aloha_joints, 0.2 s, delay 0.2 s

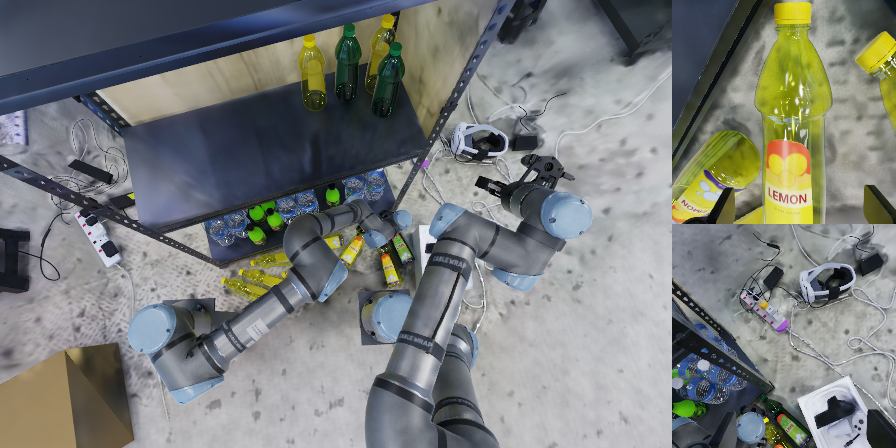R joints -120 -62 -130 -50 100 -1, 302 -578 840, 48 -8 -87, -41 -90 -14, 87. L joints -144 -186 -41 -64 101 -22, 341 -300 122, -5 40 -92, -57 -76 -30, 87. Camera 3 -151 1677, 26 -1 -97, -4 -100 0
[-2.515, -3.241, -0.721, -1.113, 1.768, -0.386, 0.99, -2.090, -1.081, -2.267, -0.877, 1.738, -0.011, 1.00]

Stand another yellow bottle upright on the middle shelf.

[-2.503, -3.308, -0.705, -1.050, 1.773, -0.385, 1.00, -2.090, -1.081, -2.267, -0.877, 1.738, -0.011, 1.00]
